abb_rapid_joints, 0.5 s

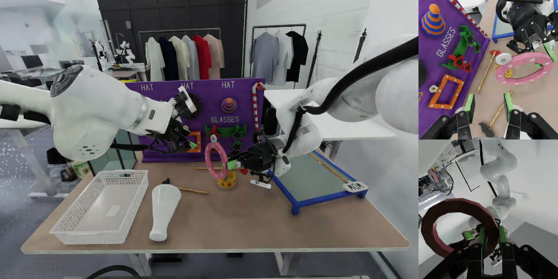R joints 28 19 -17 -121 81 67 57, 382 -57 221, -53 84 11, -80 -54 27, 18. L joints -58 -28 23 -149 29 172 16, 437 60 279, 56 -50 -66, -82 -38 -42, 46. Camera -74 -17 558, 88 2 -48, 1 -100 -4
T_ROB_R: MoveAbsJ [27.6,18.6,-17.3,-121.1,81.1,66.8,56.7], vmax, fine, tool0;
T_ROB_R: g_MoveTo 18.1;
T_ROB_L: MoveAbsJ [-57.9,-27.5,22.6,-148.6,29.4,171.5,16.0], vmax, fine, tool0;
T_ROB_L: g_MoveTo 45.7;

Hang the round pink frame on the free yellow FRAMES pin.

T_ROB_R: MoveAbsJ [27.6,20.3,-15.9,-120.4,85.8,66.8,59.5], vmax, fine, tool0;
T_ROB_R: g_MoveTo 0.0;
T_ROB_L: MoveAbsJ [-57.8,-26.7,21.9,-148.0,29.4,171.7,15.1], vmax, fine, tool0;
T_ROB_L: g_MoveTo 45.8;
